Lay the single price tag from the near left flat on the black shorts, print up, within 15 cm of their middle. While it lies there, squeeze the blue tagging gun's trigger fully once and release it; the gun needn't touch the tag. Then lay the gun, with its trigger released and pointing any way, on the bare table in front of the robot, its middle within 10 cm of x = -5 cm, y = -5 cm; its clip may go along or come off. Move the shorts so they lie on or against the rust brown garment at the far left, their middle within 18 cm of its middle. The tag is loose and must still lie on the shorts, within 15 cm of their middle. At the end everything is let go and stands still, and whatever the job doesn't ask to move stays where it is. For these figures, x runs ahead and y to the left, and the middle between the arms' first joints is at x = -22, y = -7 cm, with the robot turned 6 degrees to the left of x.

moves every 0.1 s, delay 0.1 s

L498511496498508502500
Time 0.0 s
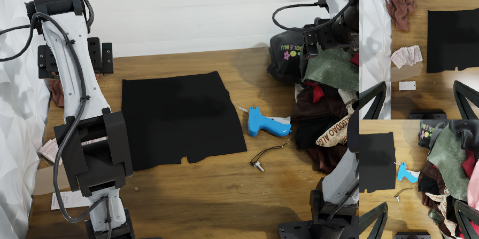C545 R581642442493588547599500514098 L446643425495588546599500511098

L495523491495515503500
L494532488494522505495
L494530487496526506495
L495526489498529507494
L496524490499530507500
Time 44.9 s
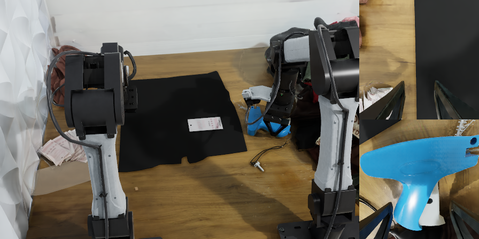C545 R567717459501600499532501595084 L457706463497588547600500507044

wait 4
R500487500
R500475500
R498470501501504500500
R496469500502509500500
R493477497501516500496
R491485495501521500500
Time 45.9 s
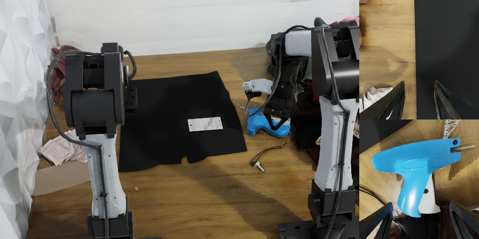C545 R567710460501600499539501592083 L457706463497588547600500507044

R489491495501525500494
R488492496501526500500
R488492496502528500494
R488492496502528500500
R488492497502529500495
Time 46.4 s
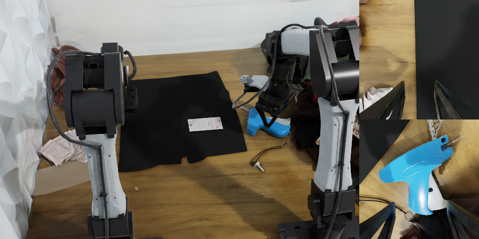C545 R564709458501600497562501578075 L457706463497588547600500507044

R488492496502529500500
R488493496502529500495
R488493497502529500500
R488493497502529500494
R488493497502529500500
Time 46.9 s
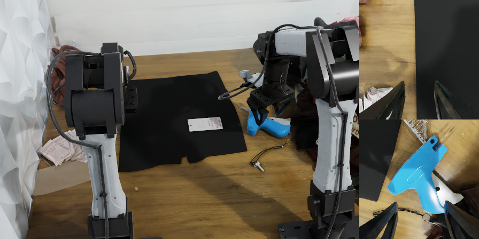C545 R560709457501600497585501553068 L457706463497588547600500507044

R488492497503529500495
R488492497503529499500
R488492497503529499495
R489493497503529499500
R493493499503521500500
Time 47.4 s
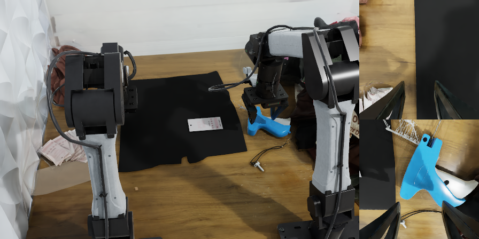C545 R555708455501600496598500518059 L457706463497588547600500507044

R494493499503520500500
R493493499503521500500
R493493499503518499500
R492493499503519499493
R492493499503520499493
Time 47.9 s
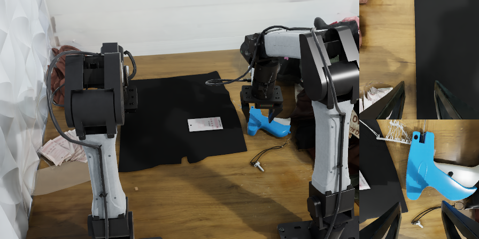C545 R552708454501600496600499494056 L457706463497588547600500507044

R493493500503518499500
R495493501503512499500
R498493502503507500500
R499493503503503500500
R499493503504501500500
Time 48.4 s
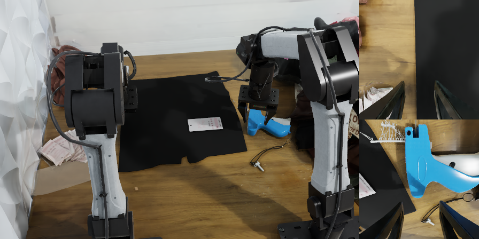C545 R551708453501600495598498479053 L457706463497588547600500507044

R500493503504500499500
R500493503504500499500
R499496502
R500499502
R501501502
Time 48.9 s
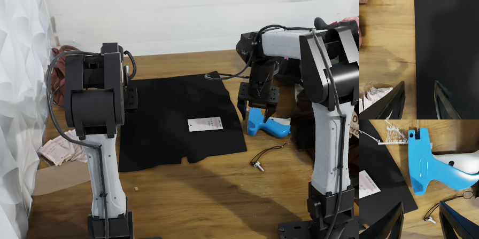C545 R550706453500600498598500478053 L457706463497588547600500507044

R502502502
R502502501
R501502500
R501502499
R501502499
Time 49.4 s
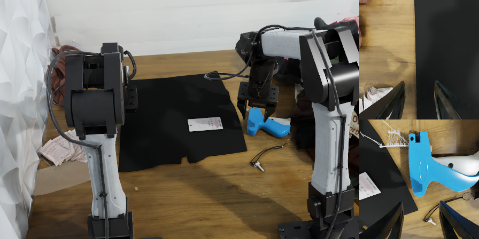C545 R550706454501600500598499478053 L457706463497588547600500507044

hold
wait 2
R500510499
R500517500
R500521500
R499516503
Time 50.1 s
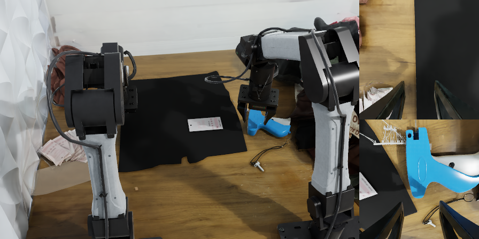C545 R551709453501600499598499478053 L457706463497588547600500507044

R498516503
R499517503
R499519501
R499520500497499500500
R500519500
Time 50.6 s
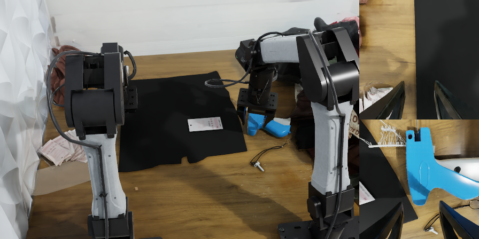C545 R550712454501600501598500478053 L457706463497588547600500507044

R500518500
R500517499
R499514500
R499511499
R500510499
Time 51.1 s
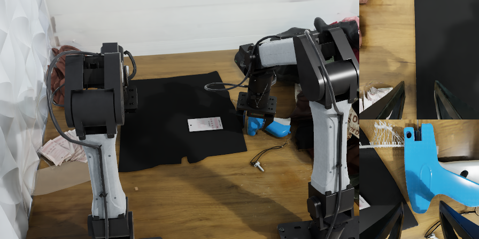C545 R550715454501600500598499478053 L457706463497588547600500507044

R500509499
R500509498
R500509498
R500507498
R499504499
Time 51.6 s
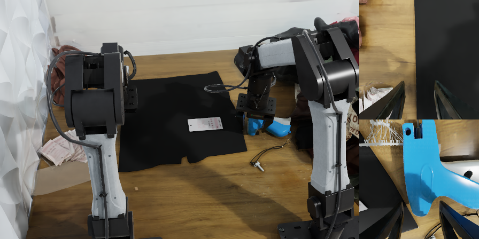C545 R550717454501600499598499479053 L457706463497588547600500507044

hold
hold
hold
R499500501500500500460
R499500501500500500460
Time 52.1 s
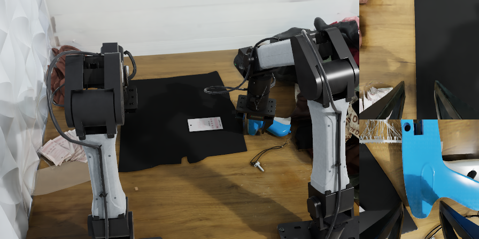C545 R550718454501600498598498479044 L457706463497588547600500507044

R500500501500500500478
R500499501500500500485
R500499501500500500485
R500500500500500500485
R500486500
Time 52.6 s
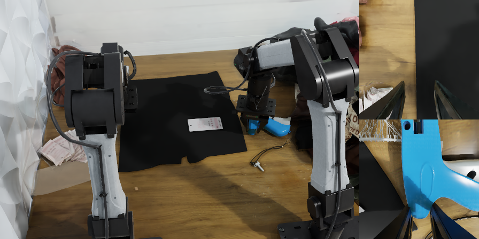C545 R550718454501600498598498479028 L457706463497588547600500507044

R500473500
R500460501
R500451500
R502460497
R503470494
